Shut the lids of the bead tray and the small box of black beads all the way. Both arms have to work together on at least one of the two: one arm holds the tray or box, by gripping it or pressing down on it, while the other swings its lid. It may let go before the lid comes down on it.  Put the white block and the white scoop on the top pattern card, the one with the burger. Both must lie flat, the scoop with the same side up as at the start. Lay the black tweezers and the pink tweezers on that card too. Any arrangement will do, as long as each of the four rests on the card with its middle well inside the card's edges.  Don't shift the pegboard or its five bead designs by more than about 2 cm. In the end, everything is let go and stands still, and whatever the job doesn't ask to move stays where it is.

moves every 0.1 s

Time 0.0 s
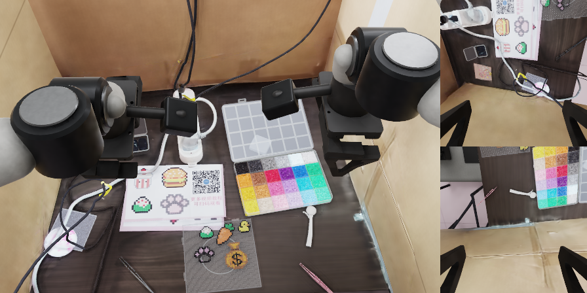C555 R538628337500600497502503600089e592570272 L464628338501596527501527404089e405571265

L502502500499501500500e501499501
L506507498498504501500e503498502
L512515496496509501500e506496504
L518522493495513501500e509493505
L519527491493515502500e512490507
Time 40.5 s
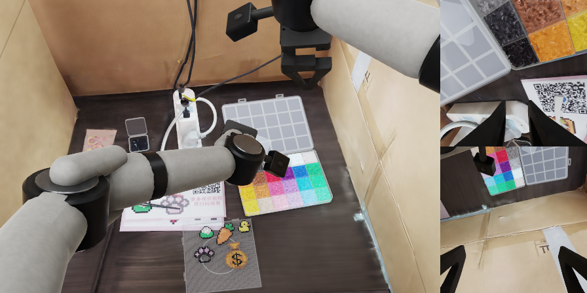C555 R532621373521597508510489599089e561564292 L503695376488591539467534412021e456607302

R488501522502501496500e467498510 L513499503504505494500
R489511520502502497500e467501509 L513499502505505494496
R492515527505504495500 L517498501506507493500
R490517532507505495500 L521499498506508492500
R490518518503502497500 L514498500505505495500
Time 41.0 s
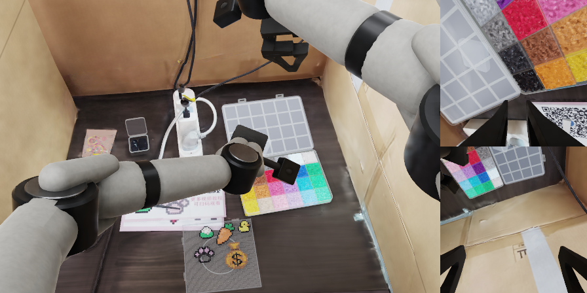C555 R528626386529595513516482597089e545569298 L510695375502589546462543418017e453609302

R493524513503503498500 L512498499505505495500
R497528516505506498500e475518508 L516498497507507493500
R499536517506508497500e469524509 L520500494507508492500
R494527509503504498500 L512501496504505495500
R493527507503504500500 L512500495505505495492
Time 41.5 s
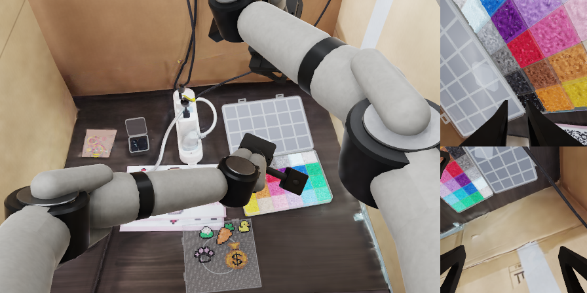C555 R527639393533593518523474594089e534578302 L517695373515584552460553425015e450612301

R499529511505508500500 L516500493507507493492
R501537512506509499500 L520503488506508492500
R495532504502505500500 L512503491504506495500
R491531503503507504500 L516501490506507493500
R496531507506513507500 L523501486509510490500
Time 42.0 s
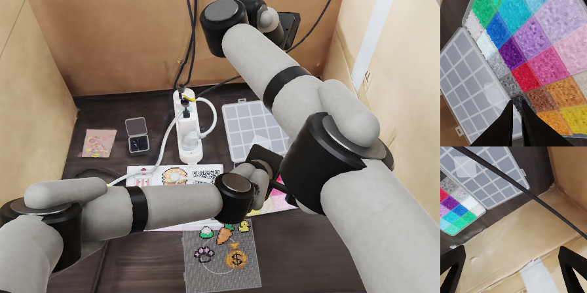C555 R527650399534591523537465586089e525588304 L525696368531576557459565436008e447616299

R500535504506515509500 L522513485507509491492
R498539499504515512500 L513524488504506494492
R497527501505514513500 L505518497502502497500
R493519502506513513500 L504509499
R494514502506513513500 L506503499
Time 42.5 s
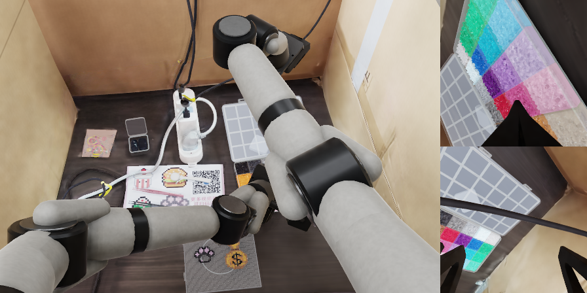C555 R527662401520595525565468569089e528602307 L528704364540571558460570441000e448623297

R496514501505514513500 L504505498
R498514500505513513500 L501507497
R496513500506513513500e507529497 L500508496
R499515500506513514500 L499509494
R505518499505514514500 L498511493
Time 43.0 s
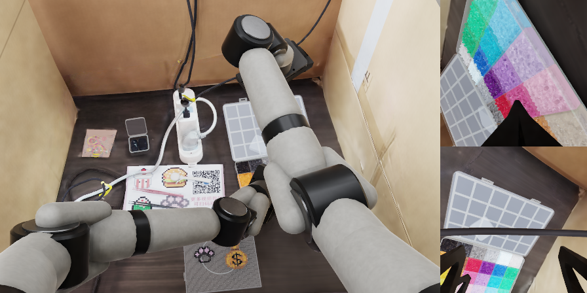C555 R525667402504594533584479549089e529614305 L529704365541569560461572443000e448624296

R505520499506513514500 L498512492
R504520499506513514500 L498513491
R502523499507512515500 L498513490
R503524500509510515500 L498514489
R508530502512507513500 L497514489
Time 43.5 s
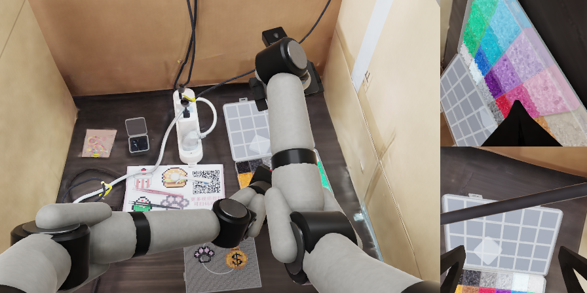C555 R529675404489587548596496529089e528630300 L529704365541568561462573444000e448624296

R512535501513506512500 L498514489498501501500
R509527498507504508500 L498514489497501501500
R507521498506503506500 L497514489497501502500
R506513504509501505500 L498514489497501502500
R507513504509502505500 L498514489497501502500
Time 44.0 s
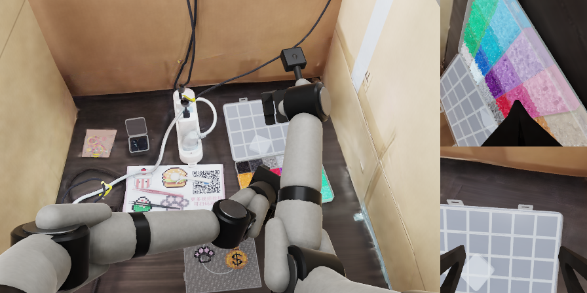C555 R534685405482577562597504524089e526641292 L529704365542568561461574445000e448624296

R509520499505502504500 L498514489497501502500
R505513500504502503500 L498514489497501501500
R503506502505501503500 L497514489497501501500
R503504502504501503500e505507495 L497514489497501501500
R505507500503501502500e506507495 L498514490497501501500
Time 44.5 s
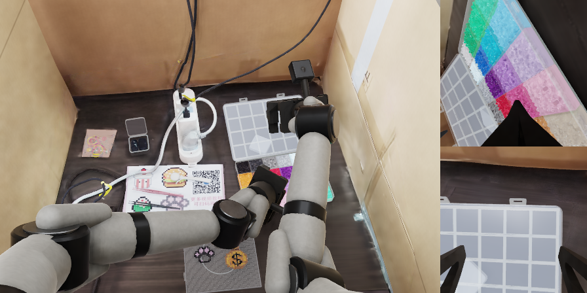C555 R536690406479571567597508522089e527644290 L529704365542567561461574445000e448624296

R508509499503501500500 L498514489497501502500
R505509499503501501500 L498514489497501502500
R505509500503501502500 L497514489497501502500
R505506500 L497514489496501501500
R502503500 L497514489496501501500
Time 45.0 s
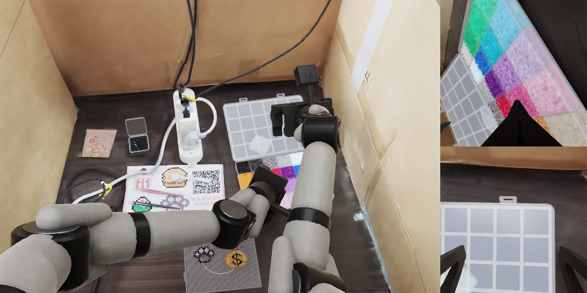C555 R538692406478567571597509522089e528646288 L529704365542567561461574445000e448624296

R501503499 L498514489496501501500
R501503499 L498514489497501501500
R501503499 L498514489497501501500
R501503499 L498514490496501501500
R501503498 L498514489496501501500
R501502499 L498514489497501501500
L497514489496501502500
L497514490496501502500
